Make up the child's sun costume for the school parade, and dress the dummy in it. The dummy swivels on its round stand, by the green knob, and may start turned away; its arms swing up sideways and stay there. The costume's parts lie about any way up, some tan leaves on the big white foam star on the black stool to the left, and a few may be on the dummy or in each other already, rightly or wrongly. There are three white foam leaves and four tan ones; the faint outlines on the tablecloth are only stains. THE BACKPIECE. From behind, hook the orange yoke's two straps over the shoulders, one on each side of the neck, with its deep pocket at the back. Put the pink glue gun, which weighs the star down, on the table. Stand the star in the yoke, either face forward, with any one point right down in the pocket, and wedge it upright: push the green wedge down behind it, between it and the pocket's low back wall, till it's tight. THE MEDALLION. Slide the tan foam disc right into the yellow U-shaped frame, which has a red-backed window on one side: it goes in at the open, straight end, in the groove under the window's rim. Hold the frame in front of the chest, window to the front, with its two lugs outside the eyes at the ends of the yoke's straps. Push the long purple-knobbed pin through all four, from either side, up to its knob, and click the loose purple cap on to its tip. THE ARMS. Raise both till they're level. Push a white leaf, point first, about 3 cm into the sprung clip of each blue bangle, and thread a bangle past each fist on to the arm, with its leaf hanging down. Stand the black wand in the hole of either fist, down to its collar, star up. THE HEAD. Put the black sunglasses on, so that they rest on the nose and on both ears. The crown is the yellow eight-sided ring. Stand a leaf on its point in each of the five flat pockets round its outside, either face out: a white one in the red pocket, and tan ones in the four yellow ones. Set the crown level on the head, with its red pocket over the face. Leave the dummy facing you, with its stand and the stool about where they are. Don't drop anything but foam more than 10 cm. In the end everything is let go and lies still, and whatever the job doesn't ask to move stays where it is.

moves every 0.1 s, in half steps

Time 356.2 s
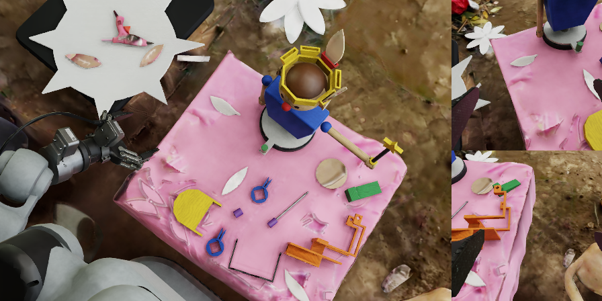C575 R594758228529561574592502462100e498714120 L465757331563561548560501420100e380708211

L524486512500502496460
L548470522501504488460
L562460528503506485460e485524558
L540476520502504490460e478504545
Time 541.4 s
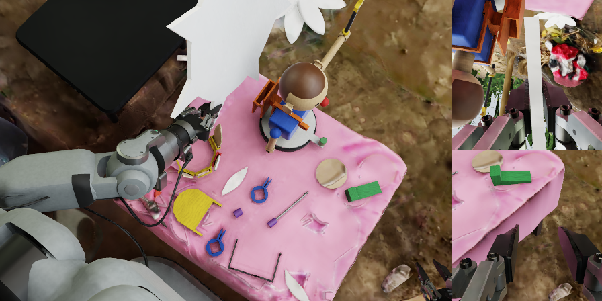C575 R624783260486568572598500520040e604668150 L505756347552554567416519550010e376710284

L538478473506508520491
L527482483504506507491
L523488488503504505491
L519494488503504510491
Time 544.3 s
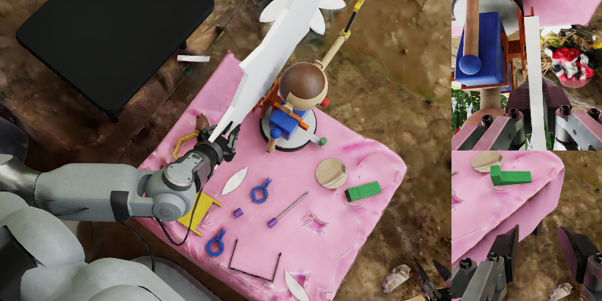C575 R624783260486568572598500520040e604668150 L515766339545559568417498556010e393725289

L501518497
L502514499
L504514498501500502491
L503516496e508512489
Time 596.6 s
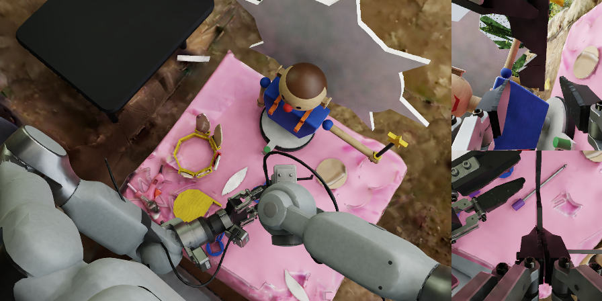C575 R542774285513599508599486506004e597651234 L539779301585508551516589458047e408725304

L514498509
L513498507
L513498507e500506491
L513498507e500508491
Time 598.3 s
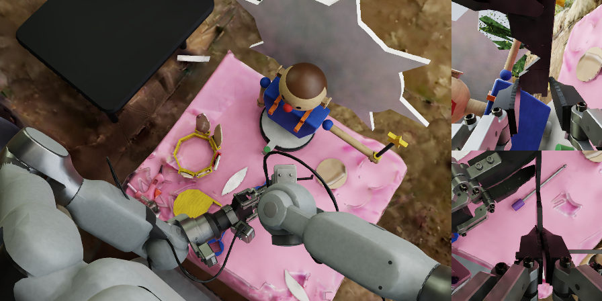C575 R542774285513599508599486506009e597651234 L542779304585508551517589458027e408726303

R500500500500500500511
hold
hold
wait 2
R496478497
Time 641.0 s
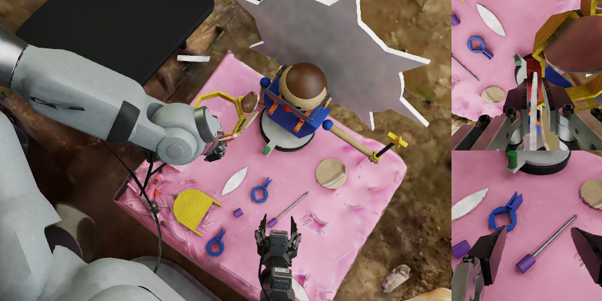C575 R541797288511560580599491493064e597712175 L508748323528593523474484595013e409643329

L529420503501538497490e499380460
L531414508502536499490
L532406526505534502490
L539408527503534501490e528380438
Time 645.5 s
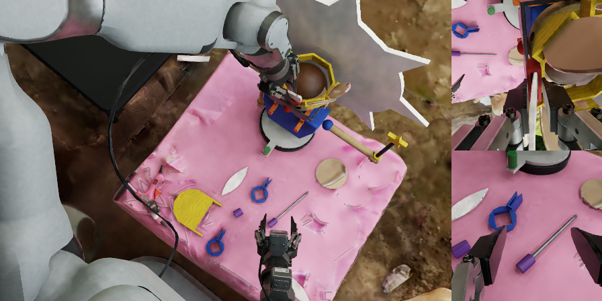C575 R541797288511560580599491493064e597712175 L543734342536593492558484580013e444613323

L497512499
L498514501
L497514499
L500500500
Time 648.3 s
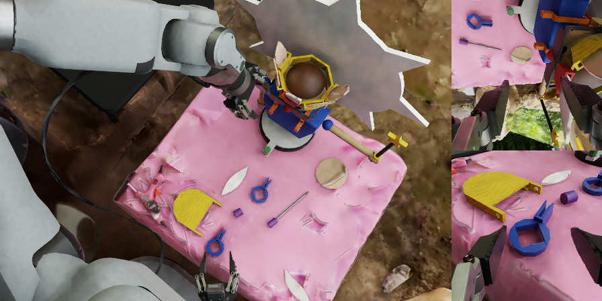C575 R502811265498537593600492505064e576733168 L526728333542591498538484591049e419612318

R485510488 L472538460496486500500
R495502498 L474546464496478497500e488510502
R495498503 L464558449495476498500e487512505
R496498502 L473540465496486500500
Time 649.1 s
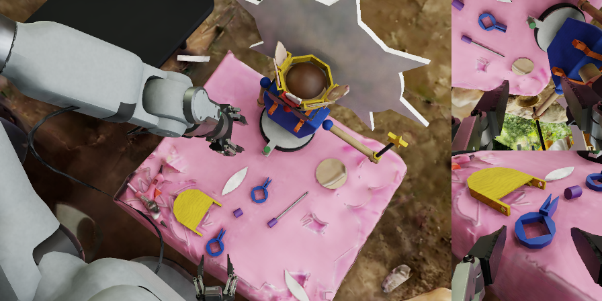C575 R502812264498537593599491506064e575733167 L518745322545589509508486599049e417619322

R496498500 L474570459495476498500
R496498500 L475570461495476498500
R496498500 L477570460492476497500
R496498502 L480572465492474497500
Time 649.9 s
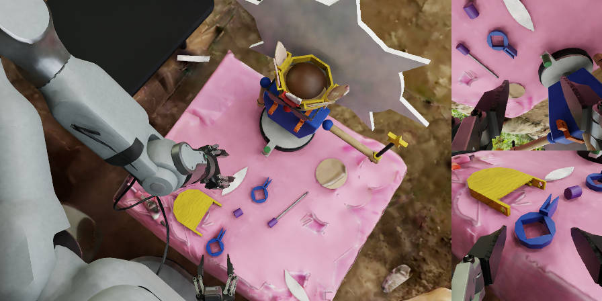C575 R502812264498537593599491506064e575733167 L511773313544587521470492595049e429642335

L493576481494476497500
L494578485496476497500
L494580488496476497500
L497552490496486500500
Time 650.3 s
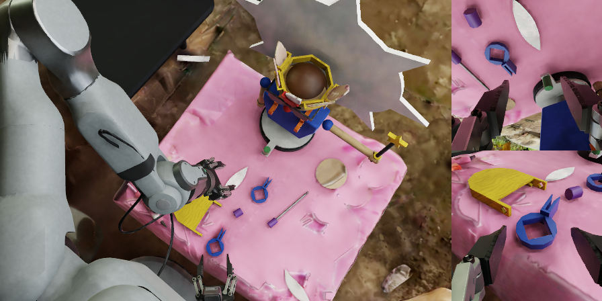C575 R501812264498537593599492506064e575734167 L510787310542587526455495589049e436658339

L498552496496484500500
L505562502498480496500e519572501
L501574497496478497500e518584500
L501554497497484499500
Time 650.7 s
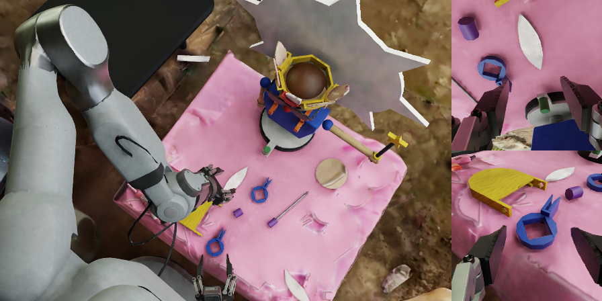C575 R501812264498537593599492506064e575734167 L511798310540587530443498582049e440670339

L503544501499488498500
L504540503499488498500
L500540500497488499500
L503530501499490498500
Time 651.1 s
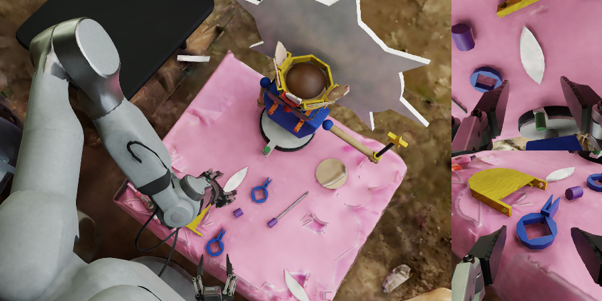C575 R501812264498537593599492506064e575734167 L511806310538587532436499577049e443677338

L503524501499492498500
L503520501
L503516501500496500500
L504514500499496498500e491522496
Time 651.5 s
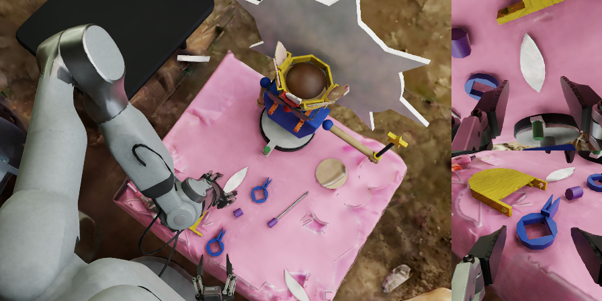C575 R501812264498537593599492506064e575734167 L511809310538587533434500575049e444681338

L504514500499496498500e487522496
L499514503
L499512503500496500500
L499508503
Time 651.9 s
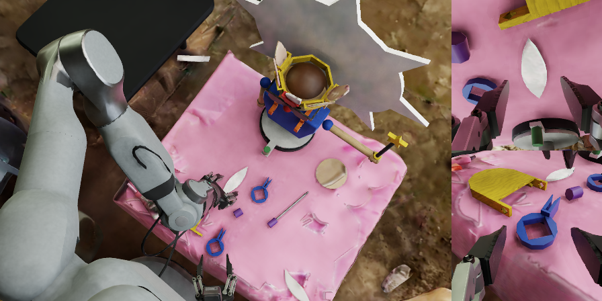C575 R501812264498537593599492506064e575734168 L511812310537587534432501573049e443684337

L501504502
hold
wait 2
R500504504
R502508508
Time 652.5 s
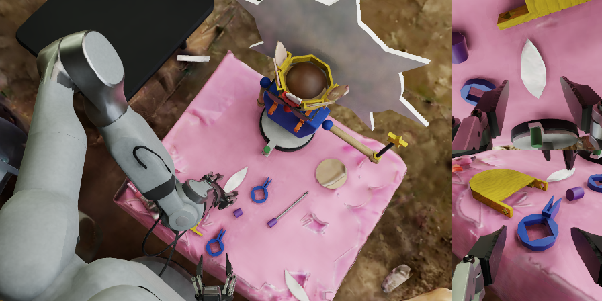C575 R501812264498537593600492506064e575734168 L511812311537586534432501573049e443684337

R503510510
R506508508
R506508511
R506510512
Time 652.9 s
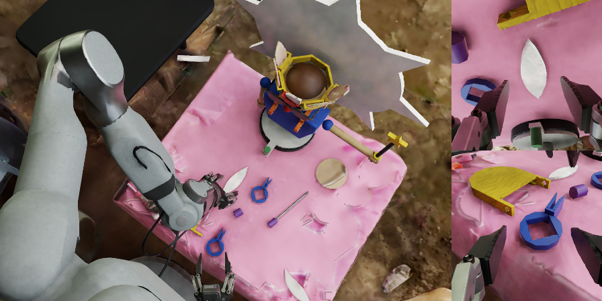C575 R500813265497537593600492506064e574735169 L511812311537586534432501573049e443684337

R506510512
R507506510
R507508510
R508508511
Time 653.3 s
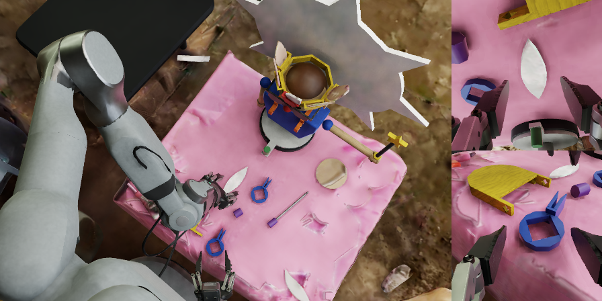C575 R500815267497537593600492506064e573735170 L511812311537586534432501573049e443684337

R509510513
R507508510
R507508510
R506510508
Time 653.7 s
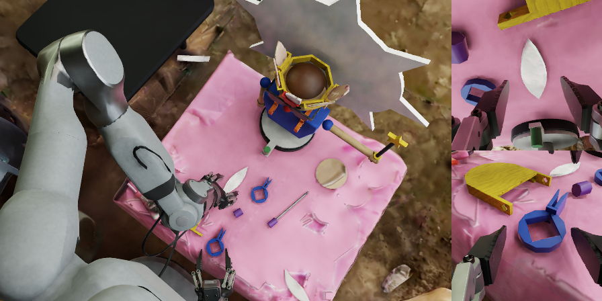C575 R500816268497537593600492506064e573736170 L511812311537586534432501573049e443684337

R506510508
R507510505
R507512505
R506514503
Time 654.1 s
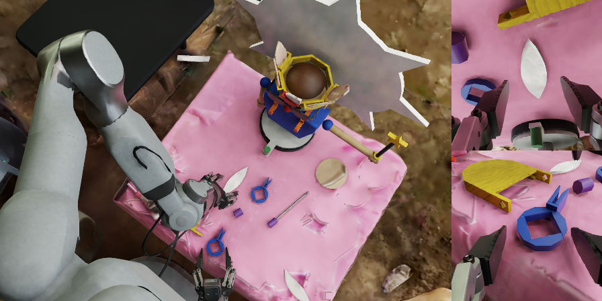C575 R501817269497537593600492506064e572736171 L511812311537586534432501573049e443684337

R506514503
R507516501
R500500500500500500500
R500500500
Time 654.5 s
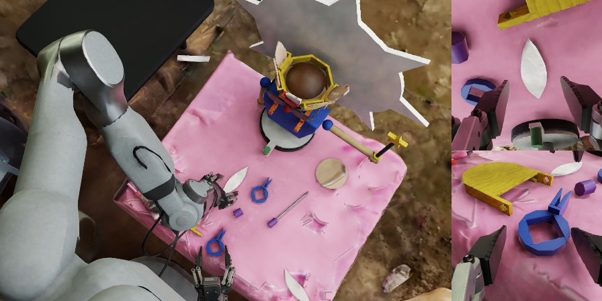C575 R500817270497536593600493506064e571737172 L511812311537586534432501573049e443684337

hold
R504502500
R504502500500500500460
R504502500500500500460
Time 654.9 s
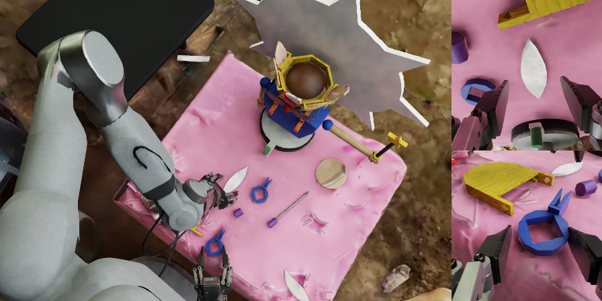C575 R500817270497536593600493506050e571737172 L511812311537586534432501573049e443684337

R504502500500500500460
R504504500500500500460
R504504500499500498460
R506504499499500498460
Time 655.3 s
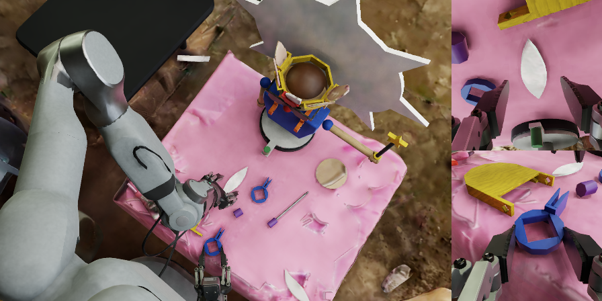C575 R500817270497536593600493506046e571737172 L511812311537586534432501573049e443684337

R504486500
R504468500
R505456502
R505454502
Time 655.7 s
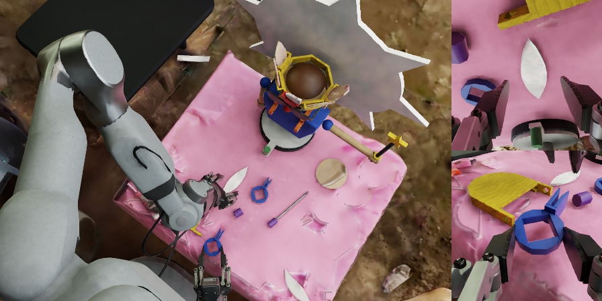C575 R500813269497537593600493506046e573735170 L511812311537586534432501573049e443684337

R504472503
R504488503e502496490
R505498502e498500492
R506502499
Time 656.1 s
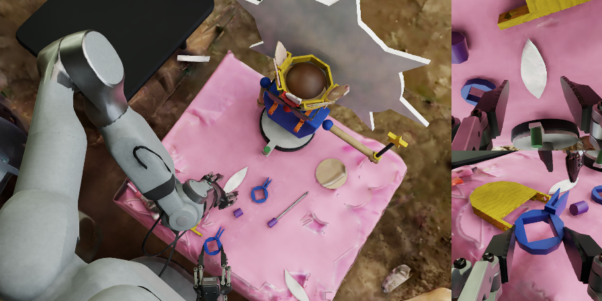C575 R500809270497536593600493506046e575734169 L511812311537586534432501573049e443684337

R504502500
R504502500
R504502500
R504502500
R504502500
R504502500
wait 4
L504504503
L506506503500498500500
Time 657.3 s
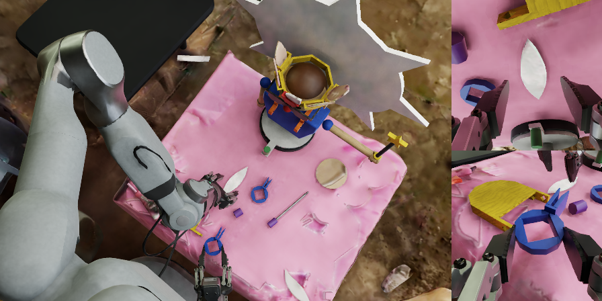C575 R500809270497536593600493506046e575734169 L512813311537587534431501573049e443685337

L507508505
L507508505
L507510505
L507508505500498500500e492514497
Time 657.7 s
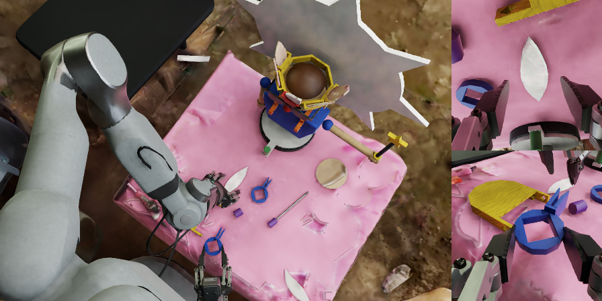C575 R500809270497536593600493506046e575734169 L513814312537587534431501572049e444686337

L507508505e491514496
L505508509
L505510509
L505510506500498500500
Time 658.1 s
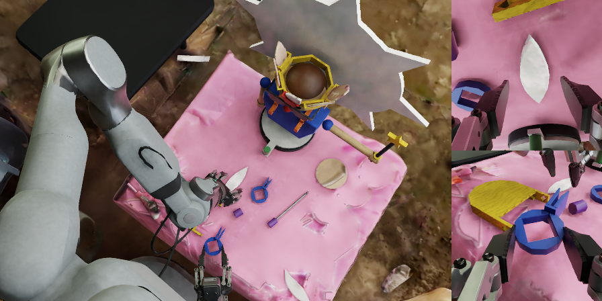C575 R500809270497536593600493506046e575734169 L514816313536587535430501571049e443688336

L507510505
L506508503
L506508503
L505510502
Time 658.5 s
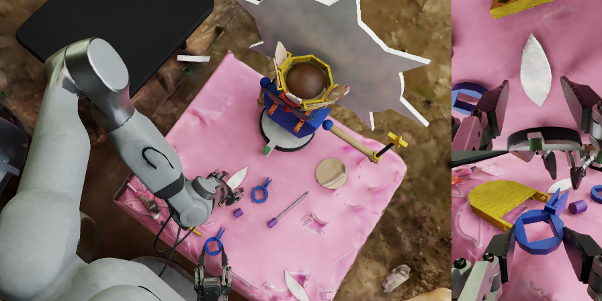C575 R500809270497536593600493506046e575734169 L515818314536587535430501571049e444689336

L504508503
L500508500
L500508500
L500500500
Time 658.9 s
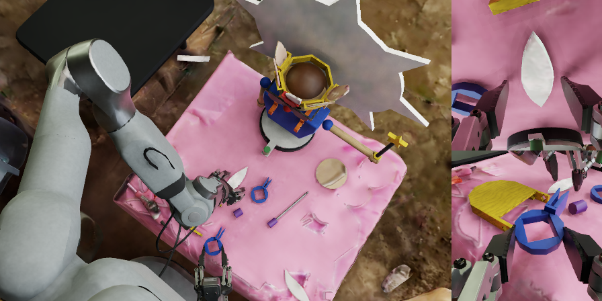C575 R500809270497536593600493506046e575734169 L516818315537586535430501571050e444690336

L500500500
hold
hold
L499500498500500500460
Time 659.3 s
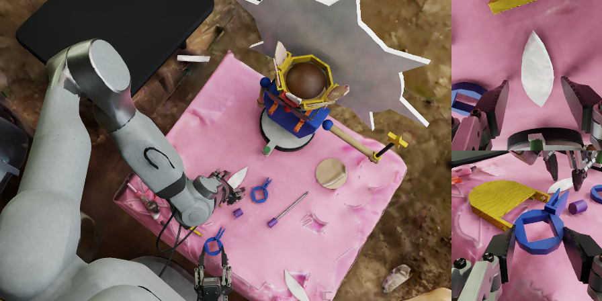C575 R500809270497536593600493506046e575734169 L516818315536586535430501571045e444689336

L499500498500500500460
L499502498500500500460
L499502498500500500474
L499502498500500500474
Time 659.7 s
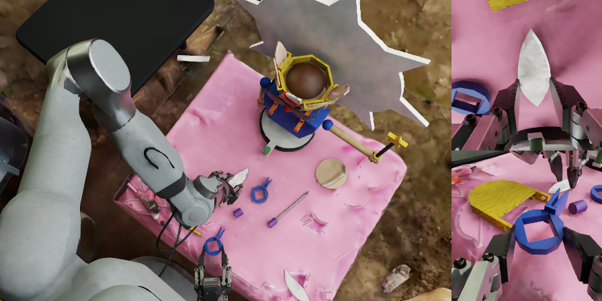C575 R500809270497536593600493506046e575734169 L516818315537586535429501571027e444689336

L498502496500500500474
L498484496
L497468499
L498454501
L499452503
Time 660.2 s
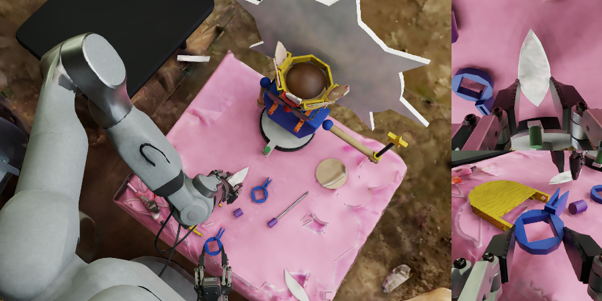C575 R500809270497536593600493506046e575734169 L516812314536586535430501571027e443686337

L500470500
L500488500
hold
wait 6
R514484506502502512490 L523480497491498496490
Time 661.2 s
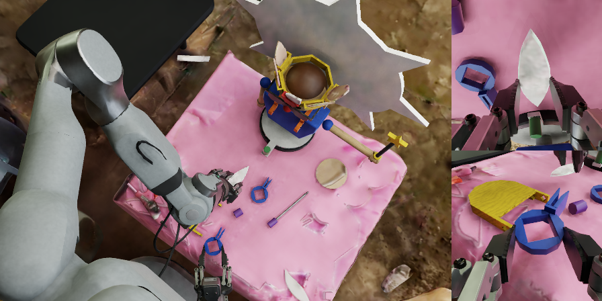C575 R500809270496536593600495506046e575733169 L516810314536587534429502571027e442684337

R526470511504504525490 L547462491481494490490
R530468514505504522490 L556458495484494486490
R525464514506504524490 L554458495483494489490
R528462515508504528490 L554458487478494489490
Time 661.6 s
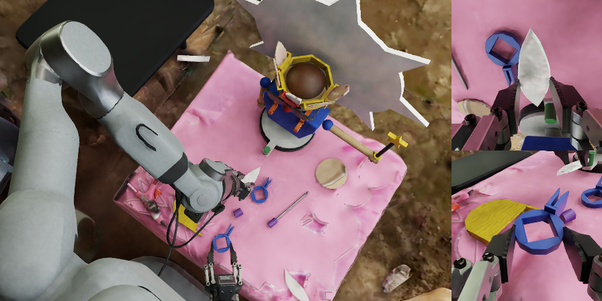C575 R506803272493532594599513503046e580729167 L525802312541588524427516566027e438680338

R527468513508504523490e511482474 L555456494484494486490
R528468515505504522490e508482469 L554458495485494488490
R531464511504506529490 L555456489480494488490
R526466511506504524490 L555458496483494489490e481502499
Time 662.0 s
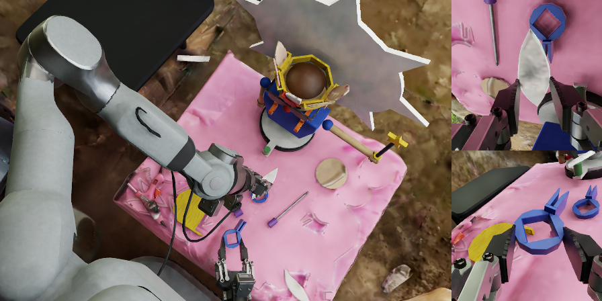C575 R511797274491528596596529501046e583726163 L534795309547587515426529561027e436678338

R525466514505502522490 L551460498483494489490e483506498
R528462515505504527490e503484467 L554458492479492486490
R526466511506504524490e492488459 L550462496483494489490
R527470508506506524490 L550462496483494489490
